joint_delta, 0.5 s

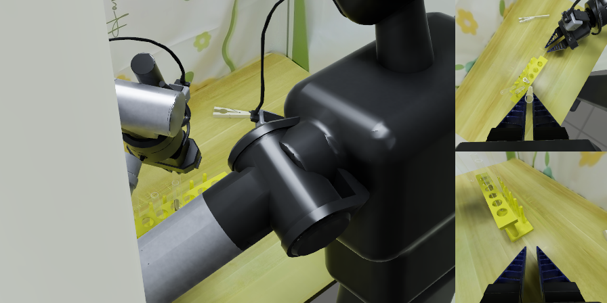R joints -6 -29 28 -114 -41 52 -115, 342 -31 58, 43 63 -64, 83 -56 0, 23. L joints -23 61 -6 -136 75 89 91, 314 170 226, 25 -39 -88, -84 -54 0, 14. Camera -439 667 1198, 54 -44 -72, -63 -77 0

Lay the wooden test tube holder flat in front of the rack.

R458473447521491566546499 L427480416493466500435486
